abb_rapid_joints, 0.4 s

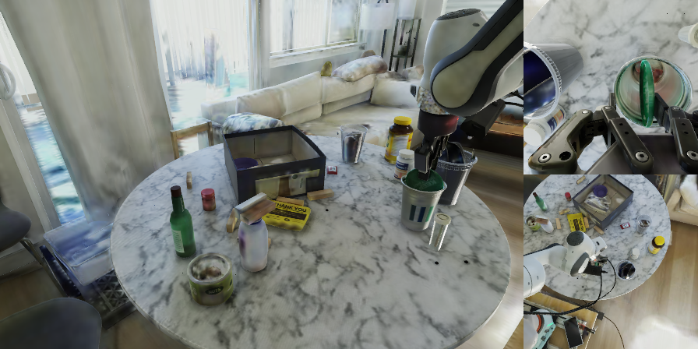R joints -18 -3 -8 -148 -20 151 -16, 417 -218 145, 4 -19 -98, -11 97 -20, 46. Camera 121 506 497, 70 -54 -46, -62 -79 -2
MoveAbsJ [-17.6,-2.8,-8.1,-148.0,-19.9,151.1,-16.0], vmax, fine, tool0;
g_MoveTo 46.0;

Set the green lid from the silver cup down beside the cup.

MoveAbsJ [-16.2,-4.9,-7.8,-150.0,-16.0,149.7,-22.5], vmax, fine, tool0;
g_MoveTo 38.2;
